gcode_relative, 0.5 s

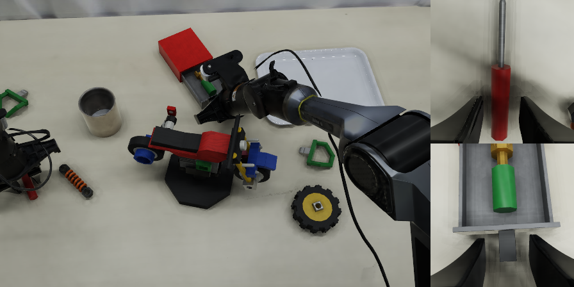R 470 -40 23, 47 26 -84, 49 -87 0, 36. L 304 335 21, 0 0 -100, 47 -88 0, 33. Camera -6 20 737, 47 -5 -88, -4 -100 4

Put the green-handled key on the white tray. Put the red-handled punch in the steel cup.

T1 G91 G1 X19.4 Y11.1 Z52.5 A0.0 B-0.1 C0.0 S36.3
T2 G91 G1 X7.0 Y-17.2 Z38.6 A-2.3 B-3.7 C-1.2 S34.2
